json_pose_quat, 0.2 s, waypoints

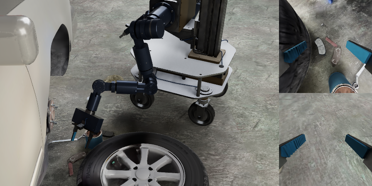R 637 -412 217, 73 -1 -68, -3 -100 -2, 92. L 278 766 168, 10 58 -81, 99 -17 -1, 91. Base. Camera -550 1790 1352, 35 -75 -56, -90 -43 0
{"right": {"position": [0.637, -0.412, 0.217], "rotation": [0.003, -0.916, 0.017, -0.400], "gripper": 0.092}, "left": {"position": [0.278, 0.766, 0.168], "rotation": [0.199, -0.729, -0.612, -0.233], "gripper": 0.091}, "base": [0.000, 0.000, 0.000]}

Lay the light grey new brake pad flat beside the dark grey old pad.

{"right": {"rotation": [0.003, -0.916, 0.016, -0.401]}, "left": {"position": [0.278, 0.774, 0.147], "rotation": [0.217, -0.676, -0.670, -0.216]}}
